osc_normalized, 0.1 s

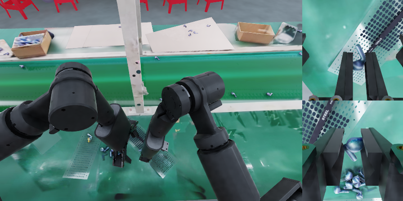R 471 -17 74, 4 19 -98, -98 22 0, 15. L 472 28 94, -4 -19 -98, 98 -22 0, 76. Base. Camera 308 -44 613, 58 1 -81, 1 -100 -1

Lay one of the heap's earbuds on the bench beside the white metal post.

[0.100, -0.042, -0.031, -0.004, -0.001, 0.000, 0.72, 0.000, 0.000, 0.000, 0.000, 0.000, 0.000, -1.00, 0.000, 0.000, 0.000]
